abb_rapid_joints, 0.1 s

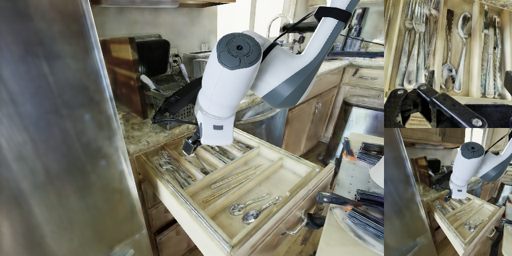R joints 39 13 -1 -133 -64 141 -86, 480 263 31, 49 -31 -81, -13 -95 28, 88. Camera 167 653 343, 59 -66 -46, -76 -64 -5
MoveAbsJ [38.6,13.3,-0.8,-132.9,-63.9,141.4,-85.6], vmax, fine, tool0;
g_MoveTo 87.8;

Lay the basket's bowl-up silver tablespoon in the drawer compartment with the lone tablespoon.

MoveAbsJ [38.4,10.8,-0.2,-135.1,-60.8,140.1,-88.5], vmax, fine, tool0;
g_MoveTo 88.0;
